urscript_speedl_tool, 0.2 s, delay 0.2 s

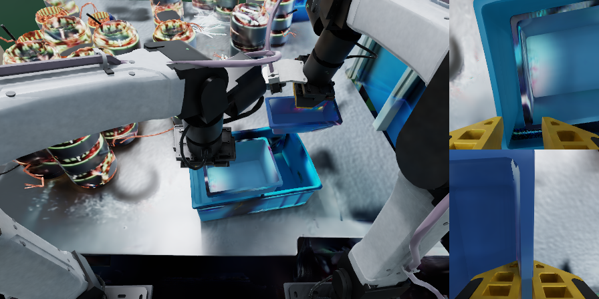R 170 383 453, -11 97 22, -4 -23 97, 2. L -32 415 311, -3 96 28, 100 2 5, 29. Camera 569, 1 77 63, 100 -1 0

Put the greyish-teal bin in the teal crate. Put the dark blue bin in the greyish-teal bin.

speedl(in_tool([0.215, -0.113, 0.043, 0.46, -0.11, -0.33]), a=5) # right
rq_move(255) # right
speedl(in_tool([-0.073, -0.231, -0.076, -0.11, 0.06, 0.23]), a=5) # left
rq_move(178) # left
